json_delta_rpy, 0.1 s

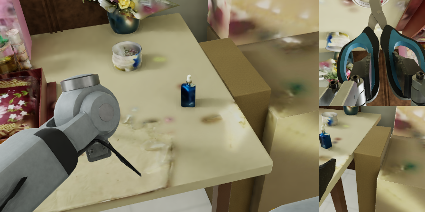R 423 -338 218, 94 23 -24, 24 -97 3, 100. L 627 262 171, 85 4 -52, -5 100 0, 24. Camera -58 227 696, 75 -15 -64, -24 -97 -5

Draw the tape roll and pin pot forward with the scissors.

{"left": {"position": {"x": -21.3, "y": 1.2, "z": 0.1}, "grip": 0.00}}
